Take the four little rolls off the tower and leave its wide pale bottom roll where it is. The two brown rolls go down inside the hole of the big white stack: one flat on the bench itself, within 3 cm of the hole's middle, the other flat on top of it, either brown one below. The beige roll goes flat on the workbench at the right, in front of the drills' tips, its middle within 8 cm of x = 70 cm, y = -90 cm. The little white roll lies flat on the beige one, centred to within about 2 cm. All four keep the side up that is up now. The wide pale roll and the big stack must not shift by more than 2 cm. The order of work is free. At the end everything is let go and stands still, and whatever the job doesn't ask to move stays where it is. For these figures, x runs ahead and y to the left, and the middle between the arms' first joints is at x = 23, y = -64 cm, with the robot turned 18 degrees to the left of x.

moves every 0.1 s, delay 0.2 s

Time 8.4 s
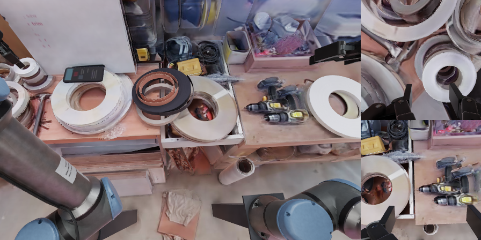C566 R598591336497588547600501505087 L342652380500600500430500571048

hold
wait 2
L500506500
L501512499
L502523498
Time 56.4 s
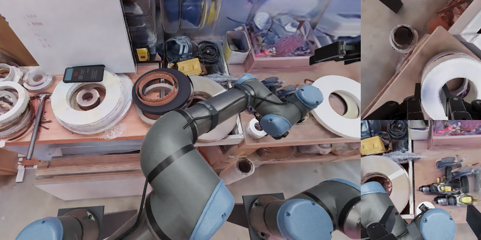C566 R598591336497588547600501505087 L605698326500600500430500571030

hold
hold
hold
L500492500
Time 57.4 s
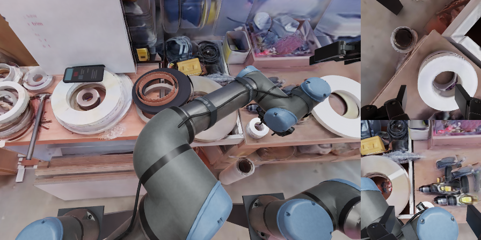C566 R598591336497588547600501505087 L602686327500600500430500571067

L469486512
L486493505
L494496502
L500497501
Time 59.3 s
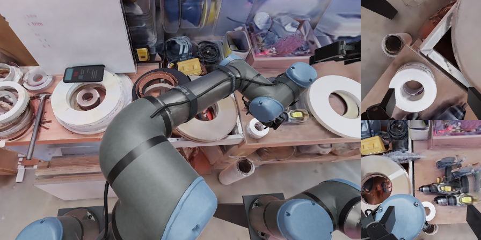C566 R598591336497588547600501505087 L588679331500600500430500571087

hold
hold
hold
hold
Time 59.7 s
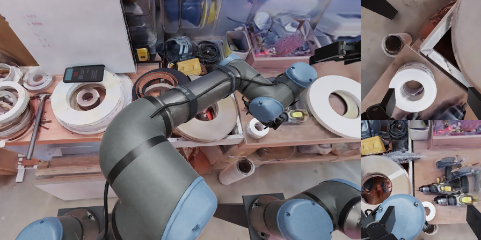C566 R598591336497588547600501505087 L588679331500600500430500571087

done
